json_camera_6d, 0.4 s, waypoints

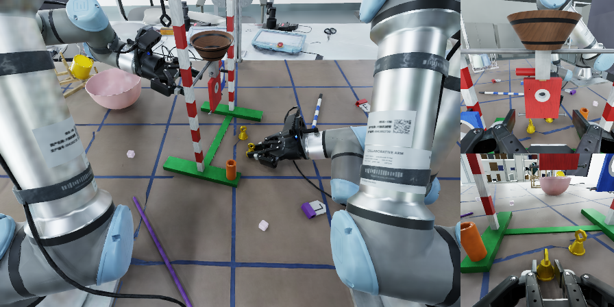R 71 -7 775, -85 8 52, 33 -69 64, 31. L -95 -194 703, 93 37 -1, -29 70 -65, 88. Camera 579, -2 -68 -73
{"right": {"position": [0.071, -0.007, 0.775], "rotation": [-0.410, -0.720, -0.560, 0.330, -0.689, 0.645], "gripper": 0.031}, "left": {"position": [-0.095, -0.194, 0.703], "rotation": [0.229, -0.605, -0.762, -0.290, 0.705, -0.647], "gripper": 0.088}}

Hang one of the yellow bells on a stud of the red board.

{"right": {"position": [0.070, -0.006, 0.775], "rotation": [-0.410, -0.720, -0.559, 0.330, -0.689, 0.645], "gripper": 0.000}, "left": {"position": [-0.095, -0.194, 0.703], "rotation": [0.229, -0.606, -0.762, -0.290, 0.705, -0.648], "gripper": 0.087}}
